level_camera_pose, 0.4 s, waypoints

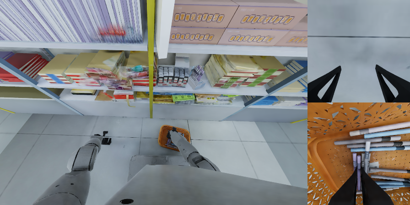R 211 1126 219, 0 100 6, 91 3 -41, 9. L -513 1103 156, 0 100 0, 100 0 -1, 89. Base. Camera 1153, 1 85 53, 100 -1 0
R553781305500600506591503459009 L372776289500600500600500499089 B500500500

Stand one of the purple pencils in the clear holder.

R553783306501600507591502458009
